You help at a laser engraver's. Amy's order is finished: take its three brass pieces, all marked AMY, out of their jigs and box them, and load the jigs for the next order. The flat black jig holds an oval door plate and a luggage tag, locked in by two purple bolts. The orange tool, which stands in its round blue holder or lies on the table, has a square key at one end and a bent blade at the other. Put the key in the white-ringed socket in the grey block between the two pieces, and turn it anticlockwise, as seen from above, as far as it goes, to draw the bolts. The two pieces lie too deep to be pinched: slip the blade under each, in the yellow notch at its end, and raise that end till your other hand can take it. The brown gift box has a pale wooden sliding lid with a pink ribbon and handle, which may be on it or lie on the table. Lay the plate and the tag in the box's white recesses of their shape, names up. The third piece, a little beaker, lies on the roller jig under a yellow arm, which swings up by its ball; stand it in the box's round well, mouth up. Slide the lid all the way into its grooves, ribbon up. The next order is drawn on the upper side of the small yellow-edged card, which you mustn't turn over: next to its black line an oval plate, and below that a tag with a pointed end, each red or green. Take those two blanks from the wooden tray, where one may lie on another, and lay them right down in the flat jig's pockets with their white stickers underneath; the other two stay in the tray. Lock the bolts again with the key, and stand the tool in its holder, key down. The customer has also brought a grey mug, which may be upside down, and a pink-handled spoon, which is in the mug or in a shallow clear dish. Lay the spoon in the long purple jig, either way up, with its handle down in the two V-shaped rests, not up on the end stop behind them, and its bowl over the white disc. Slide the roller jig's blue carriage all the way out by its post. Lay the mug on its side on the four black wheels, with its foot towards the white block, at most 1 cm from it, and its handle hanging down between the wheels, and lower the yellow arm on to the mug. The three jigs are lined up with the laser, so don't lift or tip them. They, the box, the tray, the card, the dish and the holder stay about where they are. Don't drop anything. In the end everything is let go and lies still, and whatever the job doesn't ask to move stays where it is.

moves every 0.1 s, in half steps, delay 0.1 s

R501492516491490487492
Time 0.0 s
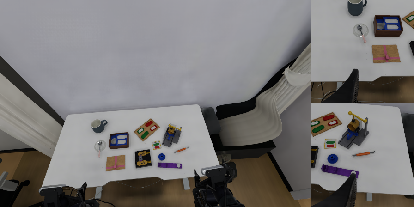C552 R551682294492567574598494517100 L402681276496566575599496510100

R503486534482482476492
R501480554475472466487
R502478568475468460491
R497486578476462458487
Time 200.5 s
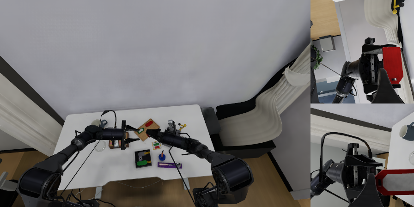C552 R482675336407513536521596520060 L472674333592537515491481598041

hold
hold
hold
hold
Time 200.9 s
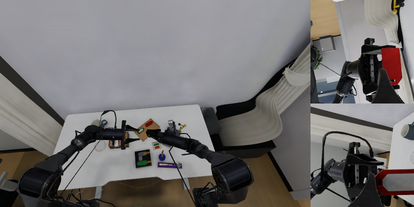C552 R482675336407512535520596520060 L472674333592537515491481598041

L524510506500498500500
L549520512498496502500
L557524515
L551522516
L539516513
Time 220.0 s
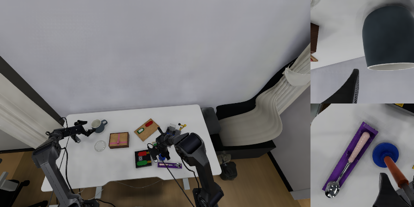C552 R502747332501600500448501585033 L368741383547564561421499561099

R504516502
R504510502
R504508500
R504508500
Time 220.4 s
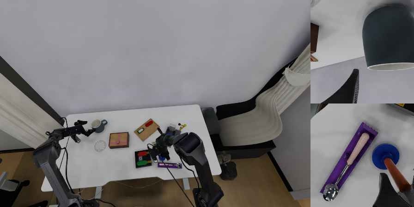C552 R502748333501600500448500585033 L368741383547564561421499561099

R504508500
R504506502
R502504502
hold
hold
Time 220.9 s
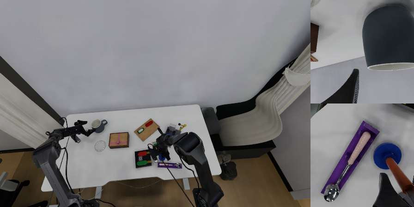C552 R503749333502600499449501586033 L368741383547564561421499561099

R498500502502500500468
R498500502502500500468
R500500502500500500483
R500500500500498500489
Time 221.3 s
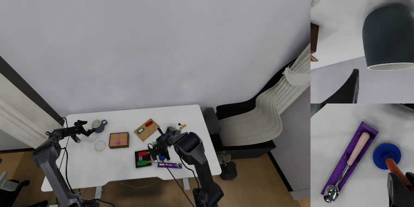C552 R502749333501600500450501587012 L368741383547564561421499561099

R500500500500498500489
R500500500500500500489
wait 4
R500476500
R500454498
R480440496500506500490
R462436493500514500490
R419448489500534500490
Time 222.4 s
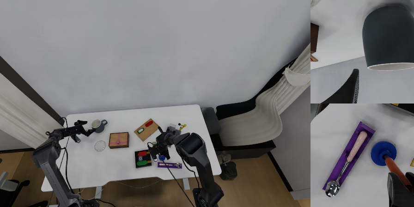C552 R501744333501600500451500587012 L368741383547564561421499561099

R381460486500550502490
R359468482498562502490
R357476480496566500490
R373482477496562500490
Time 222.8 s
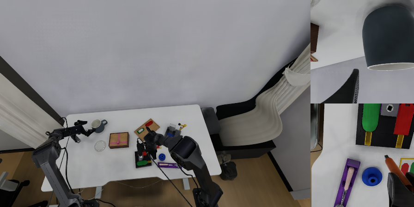C552 R482738332499600501476499597012 L368741383547564561421499561099

R389486478496556498490
R427506484498538498490
R459522488498524498490
R485518493498510498490
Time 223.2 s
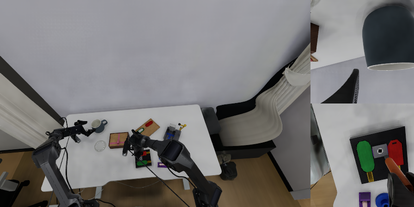C552 R465737330499600500504500600012 L368741383547564561421499561099

R494508497
R494496499
R492492499
R494492499
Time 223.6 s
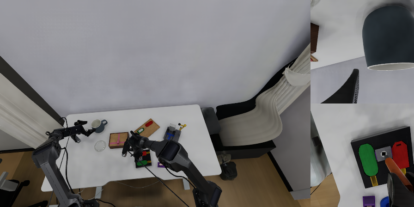C552 R464741329501600499508501600012 L368741383547564561421499561099

R494492499
R494492497
R496494498
R498496498
hold
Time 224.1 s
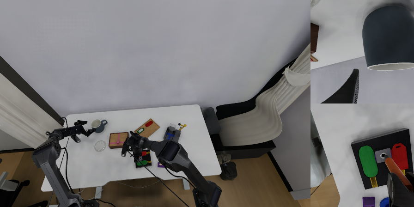C552 R463741329500600500507500600012 L368741383547564561421499561099

hold
hold
R502508500502502500490
R504518498
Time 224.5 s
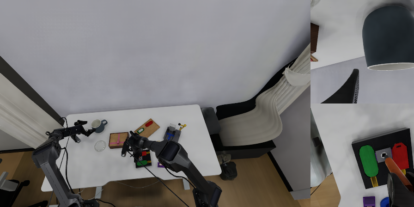C552 R463741329500600499508501600012 L368741383547564561421499561099

R504518498
R506516499
R504512498
R504512498
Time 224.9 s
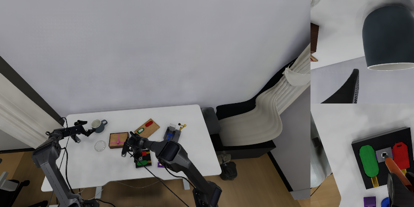C552 R464741329501600500509500600012 L368741383547564561421499561099

R504512498
R504512498
R504510498
R504508498
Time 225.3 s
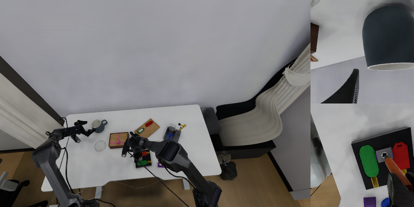C552 R464742329501600500509500600012 L368741383547564561421499561099

R502506500
hold
hold
hold
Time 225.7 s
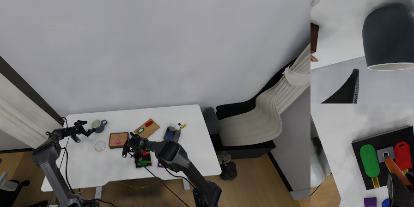C552 R464743329501600500508500600012 L368741383547564561421499561099

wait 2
R498502502
R498508504
R498514504
R498520504
R498514504
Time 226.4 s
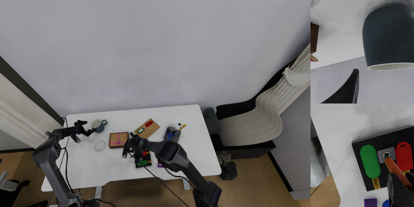C552 R465744329501600500508500600012 L368741383547564561421499561099

R497512506
R497512506
R498512504
R498512504
R498512504
R498512504
R498510502
R500506500
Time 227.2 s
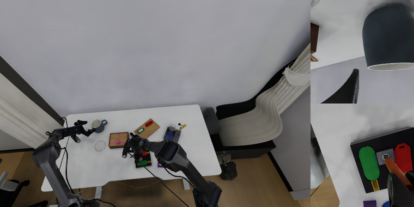C552 R464745329501600500509500600012 L368741383547564561421499561099

R500506500
R500506500
R500506500
R500506500
R500506498
R498506498
R500506498
R500506500
R500506500
R500498498500500498490
R500490498
R500492496
R502492496
R504492498
R506492503
R504492502
R500492500
R498492498
R498492496
R500494496
R502496496
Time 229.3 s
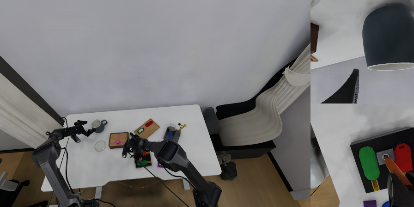C552 R464745329501600500509500600012 L368741383547564561421499561099

R502500498
R502506500
R502506500
R502506500
R502506500
R502506500
R502506500
R502504500
R502504500
R502506500
R502506500
R502504500
R502504500
R502504500
R502504500
R502498500
R502490500
R502490496500492498490
R503492494500486498490
R502492496500500498490
R504492496500518498490
R506492499500508498490
R506492503500494498490
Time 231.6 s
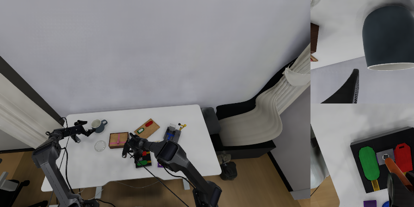C552 R464745329501600500511499599012 L368741383547564561421499561099

R506492503500492498490
R504492502500500498490
R502492500500498500490
R500492498500494500490
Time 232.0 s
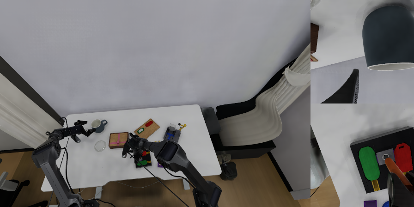C552 R464745329501600500509499600012 L368741383547564561421499561099

R498492498500496498490
R496492496500502498490
R500492496500502500490
R500492496500498500490
R502494496500492500490
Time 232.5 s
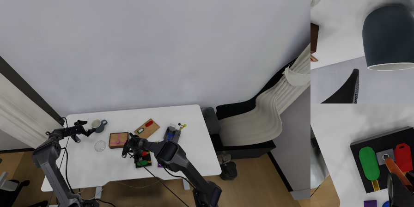C552 R464745329502600500510499600012 L368741383547564561421499561099

R502496496500486500490
R504502498500494500490
R504506502500504500490
R504506500
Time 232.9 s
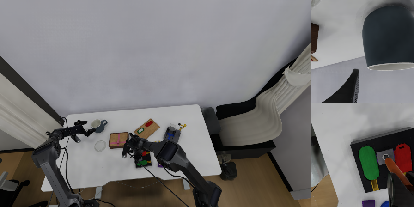C552 R464745329502600500507499600012 L368741383547564561421499561099

R504506500
R502506498
R502504498
R502504498
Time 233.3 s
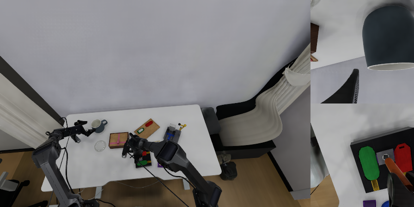C552 R464745329502600500508499600012 L368741383547564561421499561099

R502506498
R502504500
R502504500
R502504498
R502504498
R502504498
R502504498
R502506498
R502498498
R502490498
R500490496500494500490
R501492492500488500490
R503492492500496500490
R503492494500504500490
R504492496498508500490
R508492499498512500490
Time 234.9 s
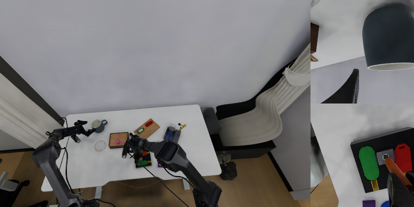C552 R464745329501600501508499600012 L368741383547564561421499561099

R508492501500498500490
R506492501500486498490
R506492501498494498490
R504492500498506500490
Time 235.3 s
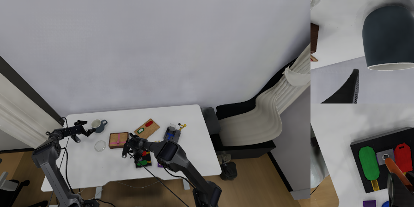C552 R464745329501600501507499600012 L368741383547564561421499561099

R502492500498508500490
R500492500
R498492498500496500490
R496492498500488498490
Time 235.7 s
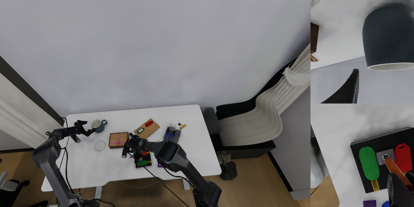C552 R464745329501600501508499600012 L368741383547564561421499561099

R496492496498500500490
R496492496498516500490
R498492496500508500490
R501492494500496500490
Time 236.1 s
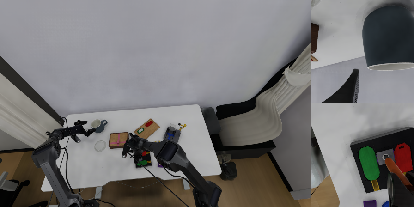C552 R464745329502600501510499599012 L368741383547564561421499561099

R503494494500486500490
R502496496500482500490
R504500498500492500490
R504506500500504500490
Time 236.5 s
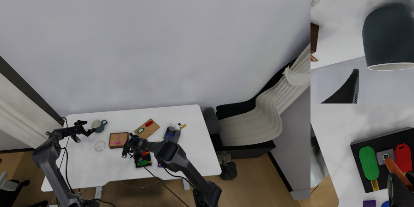C552 R464745329502600501507499600012 L368741383547564561421499561099

R504506500500506500490
R504506500
R502504498
R502504498
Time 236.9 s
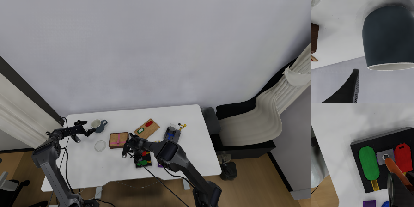C552 R464745329502600501508499600012 L368741383547564561421499561099

R502504498
R502504498
R502504498
R502504498
R502504500
R504504500
R502504498
R502504498
R502504498
R502498498
R502490498
R503490494500494500490
R501492492500490500490
R503492492498492500490
R503492492498494500490
R506492495498508500490
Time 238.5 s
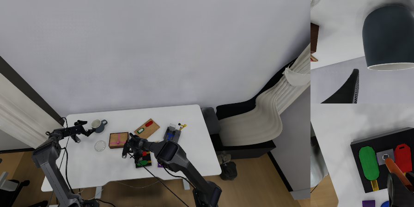C552 R464745329501600501506499600012 L368741383547564561421499561099

R508492497498522500490
R508492499498514500490
R508492499498498498490
R506492499500484498490
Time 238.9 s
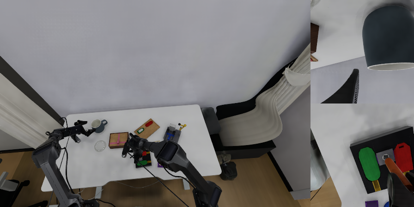C552 R464745329501600501512499599012 L368741383547564561421499561099

R508492501500478498490
R506492501498494498490
R504492500498510500490
R502492500498512500490
